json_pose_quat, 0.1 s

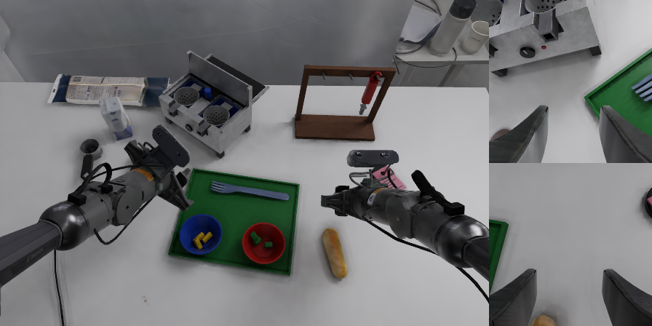R 370 -227 75, 52 11 -85, 2 -99 -11, 49. L 430 118 98, 70 -28 -66, -62 -69 -37, 36. Camera 39 -18 722, 54 0 -84, 0 -100 0
{"right": {"position": [0.370, -0.227, 0.075], "rotation": [0.057, -0.962, 0.004, -0.268], "gripper": 0.049}, "left": {"position": [0.430, 0.118, 0.098], "rotation": [0.029, -0.821, 0.394, -0.413], "gripper": 0.036}}

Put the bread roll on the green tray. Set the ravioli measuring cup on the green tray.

{"right": {"position": [0.320, -0.214, 0.066], "rotation": [0.034, -0.981, -0.024, -0.188], "gripper": 0.050}, "left": {"position": [0.428, 0.158, 0.101], "rotation": [0.003, -0.814, 0.300, -0.498]}}
